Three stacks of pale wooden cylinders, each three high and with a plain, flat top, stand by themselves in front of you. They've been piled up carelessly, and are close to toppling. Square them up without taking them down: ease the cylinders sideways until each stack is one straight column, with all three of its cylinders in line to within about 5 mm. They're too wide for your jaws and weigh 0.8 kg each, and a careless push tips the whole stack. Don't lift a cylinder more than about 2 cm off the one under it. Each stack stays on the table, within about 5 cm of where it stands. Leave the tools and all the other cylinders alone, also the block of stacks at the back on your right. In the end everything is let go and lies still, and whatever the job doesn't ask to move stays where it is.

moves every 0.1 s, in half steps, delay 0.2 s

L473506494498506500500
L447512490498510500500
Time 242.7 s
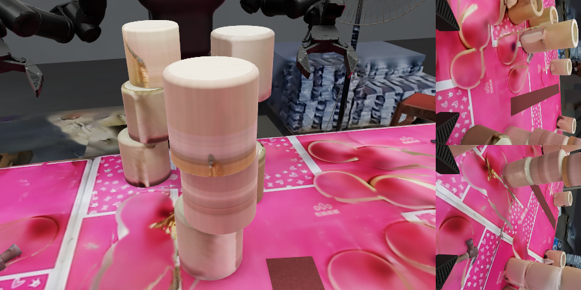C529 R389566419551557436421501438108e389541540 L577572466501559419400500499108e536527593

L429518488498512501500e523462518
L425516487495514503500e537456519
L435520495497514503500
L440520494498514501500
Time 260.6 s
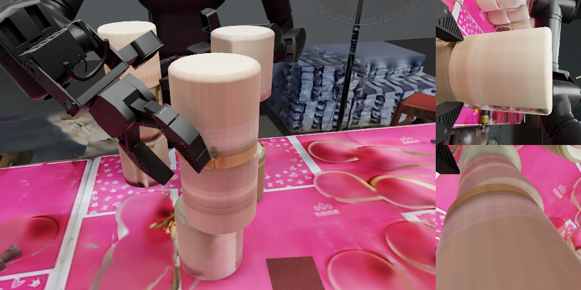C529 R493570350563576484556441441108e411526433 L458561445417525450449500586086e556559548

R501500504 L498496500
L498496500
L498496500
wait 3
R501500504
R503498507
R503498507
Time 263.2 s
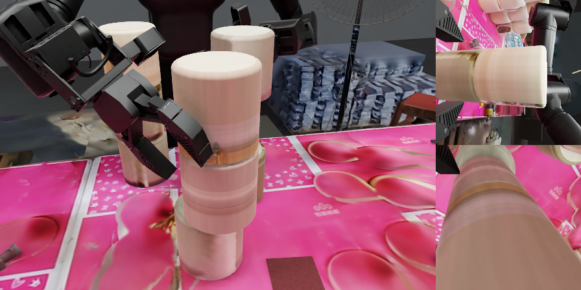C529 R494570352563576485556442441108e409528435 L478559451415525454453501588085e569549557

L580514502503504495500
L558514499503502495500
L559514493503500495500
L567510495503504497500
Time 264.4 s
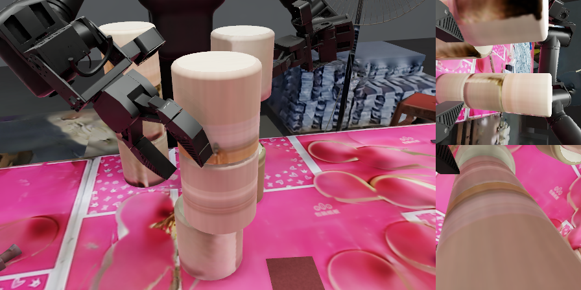C529 R494570352563576485556442441108e409528435 L514559447412528462461501592085e581542553

L566508454501506494500
L546508468
L533508456503504497500
L525510446503506497500
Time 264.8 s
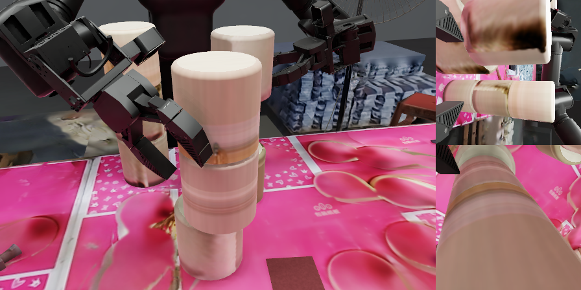C529 R494570352563576485556442441108e409528435 L524560440411530467465501594085e585543544

L526508442503506495500
L521508454503506497500
L513506470
L503506476
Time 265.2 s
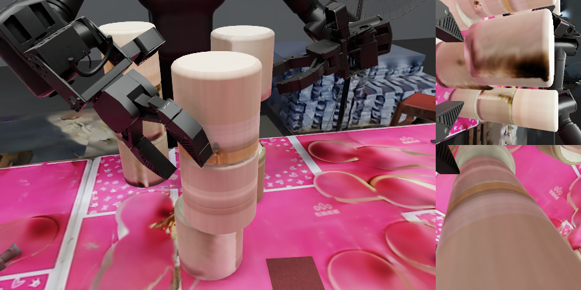C529 R494570352563576485556442441108e409528435 L528560431410532472471501596085e586544533

L499508477503502497500
L499508477
L501506480
L502508484502502499500
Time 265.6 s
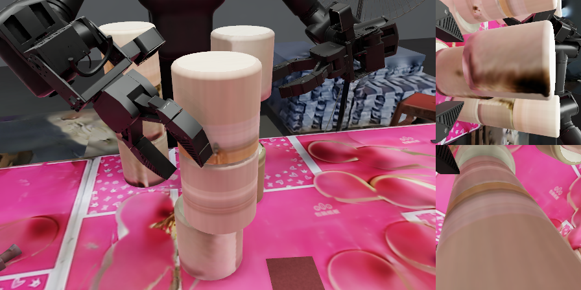C529 R494570352563576485556442441108e409528435 L527560426410533473472501596085e586545527

L503508488
L503506488
L503508488
L501508488502500499500
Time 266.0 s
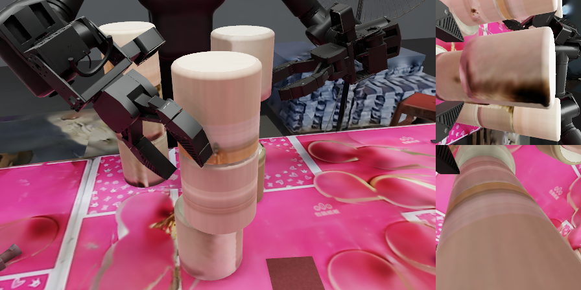C529 R494570352563576485556442441108e409528435 L527561423409534474473501596085e585545523

L502508492
L503506497
L504508499
L504508499
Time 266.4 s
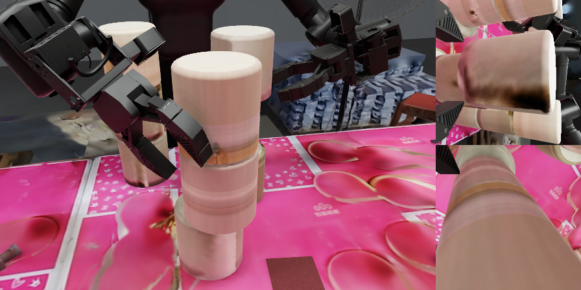C529 R494570352563576485556442441108e409528435 L526561422409534475474501597085e585545521

L506506499
L506506499
L504504499
L502504500
L502502500
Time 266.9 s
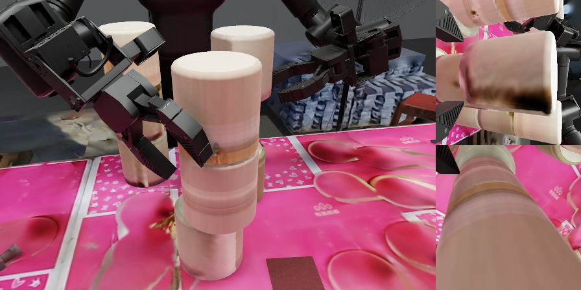C529 R494570352563576485556442441108e409528434 L527561422409534475474501596085e585545521

hold
R494500492
R487500487
R471482475498500500500
R459462466
R435444469497496493500
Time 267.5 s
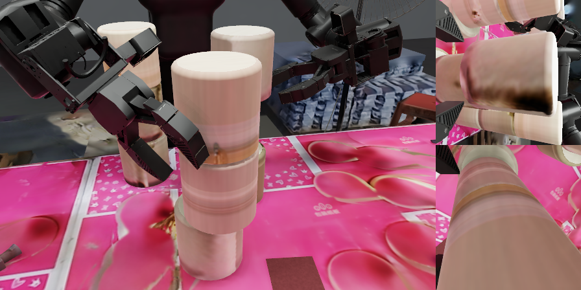C529 R492569351564576486556441442108e409525433 L527562422410534475473501596085e585545521

R421434476496490489500
R410434498497488485500
R418430518498486483500
R432446527497486485500
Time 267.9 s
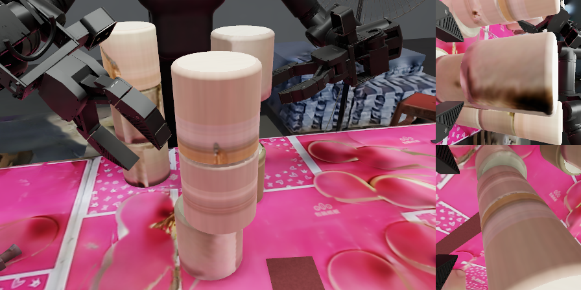C529 R478556348570570490556436447108e406518430 L527562422410534475473500596085e585545521

R450454530497488485500
R474478516500494492500
R489498502
hold
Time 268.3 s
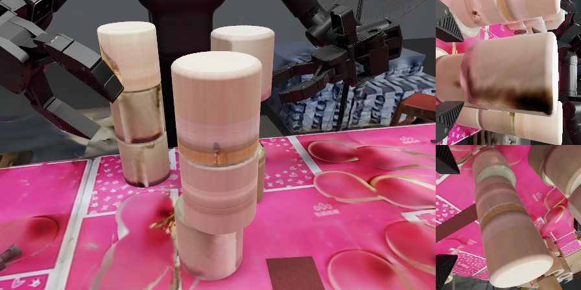C529 R467547354577563495554430453108e401516430 L527562422410535475473500596085e585545521

R504498501
hold
hold
hold
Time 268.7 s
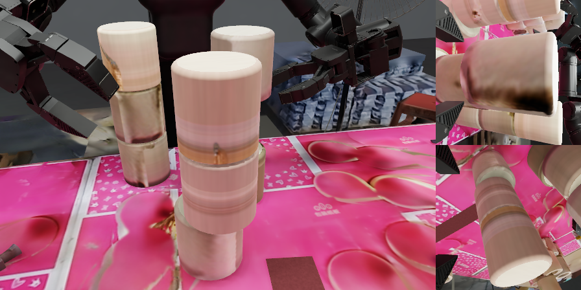C529 R467547354577563495554430453108e400516430 L527562422410535475473500596085e585545521

hold
R505508505504502499500e497506503
R515532522515502497500e490518510
R531566552531500497500e483530519
R544604586548500499500e477542530
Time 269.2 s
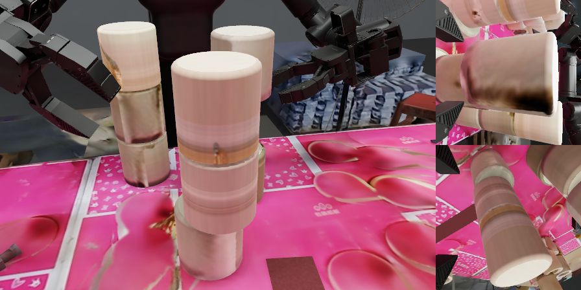C529 R469548355579562497552431449108e399518432 L527562422410535475473500596085e585545521

R550636622561500502500e468550540
R544660656573500505500e463550547
R535666678578500508500e464546549
R519656683577502514500e464538547
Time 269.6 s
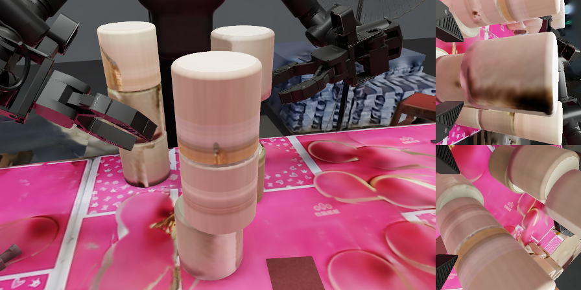C529 R479571377580556521549458424108e393526438 L527562422410535475473500596085e585545521

R507624664562502514500e470528540
R499574611539500509500e480516526
R497530549516498504500e493506511
R500506508
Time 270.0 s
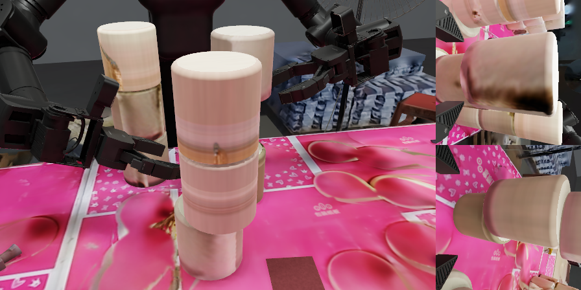C529 R481596408577547543549498413108e388532445 L527562422410535475473500596085e585545521

hold
hold
hold
hold
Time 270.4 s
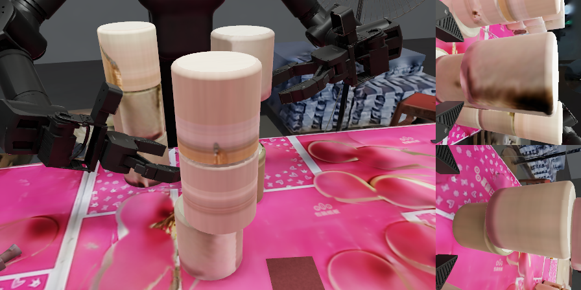C529 R481597408577547544550500413108e388533446 L527562422410535475473500596085e585545521

R513498507 L498500500
R522500511 L494500501
R527500515 L492500500
R527500516 L490500500
R518500512 L492500500
R518502512 L490500500
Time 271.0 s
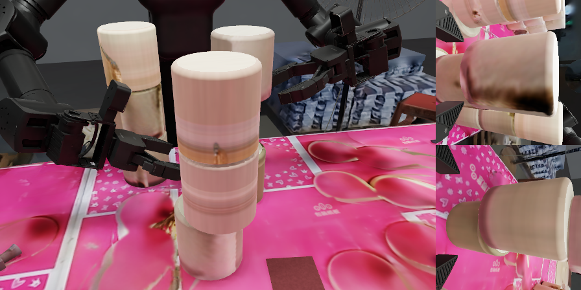C529 R486596411577547544550499413108e388533446 L526562422410535475473500596085e585545521

R522504511 L490500500
R527502516 L488498499
R527502516 L490498500
R520502513 L492498500
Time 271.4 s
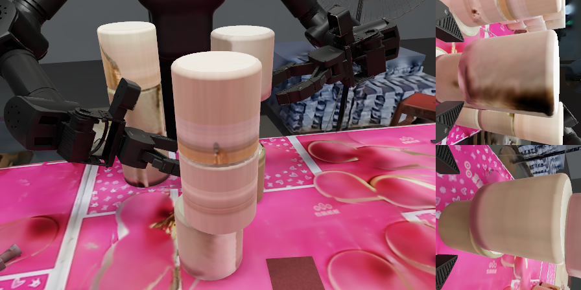C529 R490596413577547544550499413108e389533446 L525562421410535475473500596085e584546521

R520502513 L492500500
R524502512 L490500500
R527502516 L488500499
R524502514 L490500500
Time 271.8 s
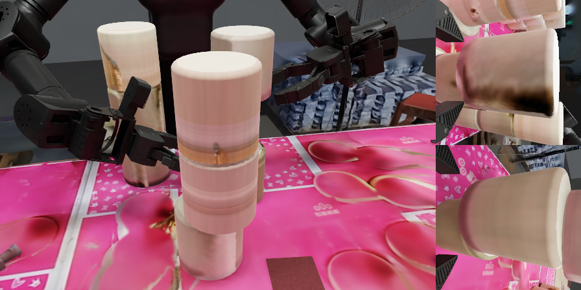C529 R494596415577547544550500413108e390534446 L524562421410535475473500596085e584546521

R524502514 L490498500
R524502514 L490498500
R516500510 L492498500
R513500505 L492498500
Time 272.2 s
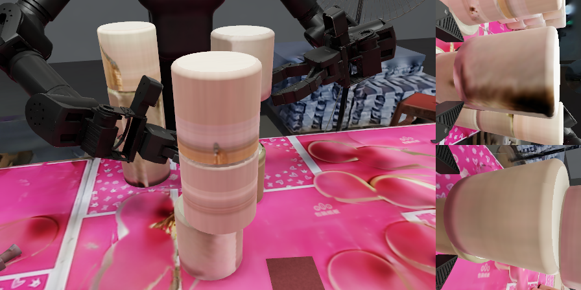C529 R499597417577547544550500413108e391535446 L523562421410535475473500596085e584546521

R516500504 L492500500
R520496503 L490500500
R523494499 L490500500
R521494497 L492498500
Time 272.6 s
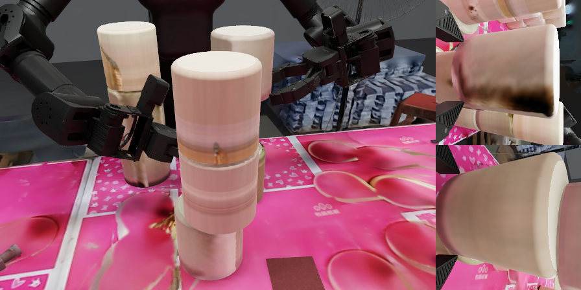C529 R501597418576548544550500413108e392535446 L522562421410535475473500596085e584546521

R524492495 L491498502
R526490496 L491498502
R528488494 L489498504
R524488495 L489500504
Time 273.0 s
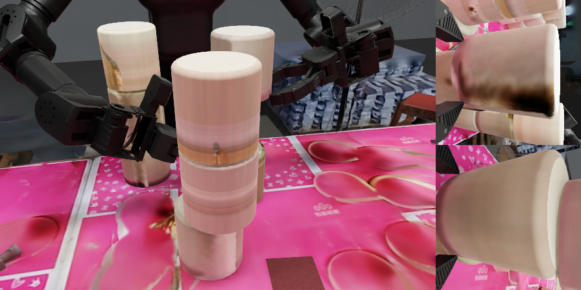C529 R502597418575548545551501414108e393535445 L522562421410535474472501596085e583547521

R500500500500500500500 L500500500500500500500
R500500500
hold
hold
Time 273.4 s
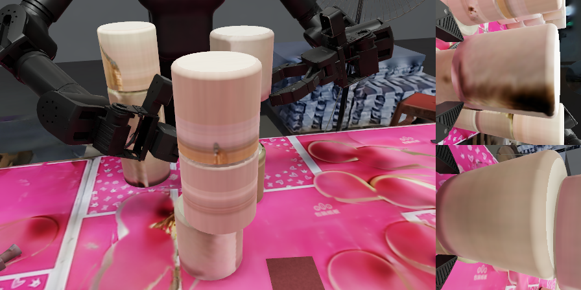C529 R503597418575548545551501414108e394535445 L522563421410535474472501596085e583547521

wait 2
R504498501500502498500 L494498501500502502500
R508496502499504496500 L492496500500504502500
R513496499 L492498500
R515494497 L492498500
R517492496 L491500502
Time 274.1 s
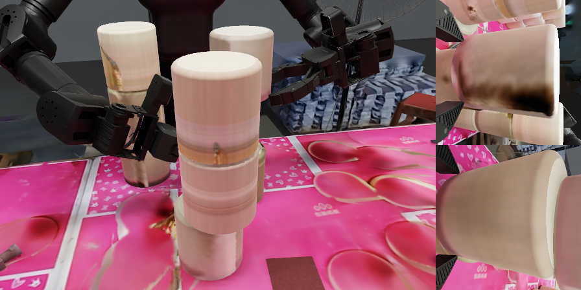C529 R503597418576548544549500413108e393535445 L521562421410535475473500596085e583547520

R519492496 L491500502
R500500500500500500500 L500500500
R500500500 L500500500
R493502503
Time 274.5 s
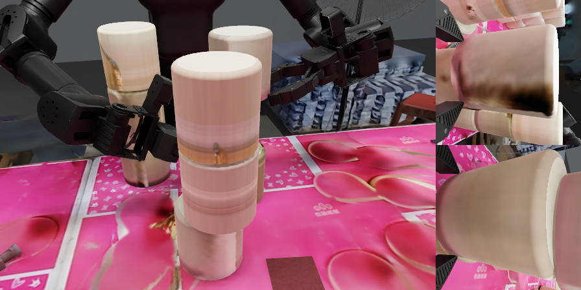C529 R503597418576548544550501413108e393535445 L521562421409535475474500596085e583547520

R491502502
R494502501
hold
hold
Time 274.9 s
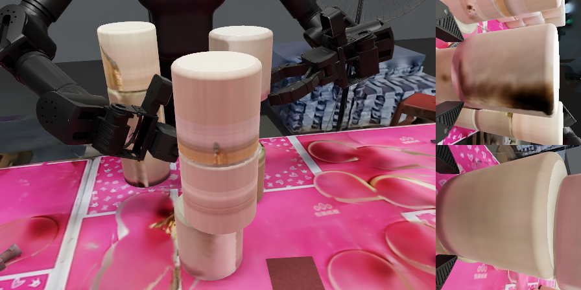C529 R503597418576548544550500413108e393535446 L521562421409535475474500597085e583547520

R492500500500502500500
R488498497
R484498496500504498500
R487498495
R489500495
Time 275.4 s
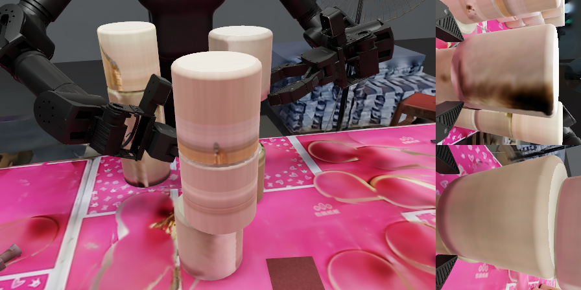C529 R501596418577547543549500413108e392535446 L521562421409534475474500597085e583547520

R493496494500504500500
R491498496
R491498496500504498500
R491498496
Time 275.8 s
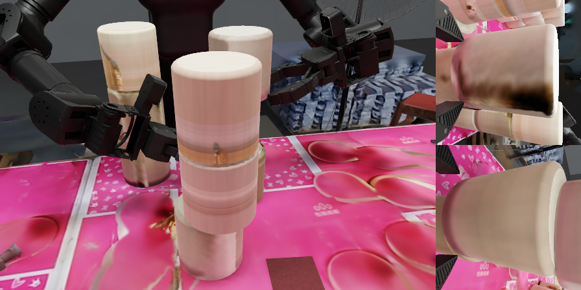C529 R499596417578547542547500412108e390534447 L521562421409534475474500597085e583547520

R491498494
R491498494500502500500
R491498494500504498500
R491498496
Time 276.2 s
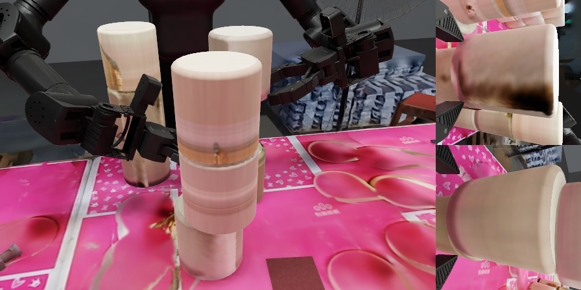C529 R498596416579546541546500411108e388534447 L521562421409534475474500597085e583547520

R491498496
R491496494500504500500
R491496496
R495500497500502500480
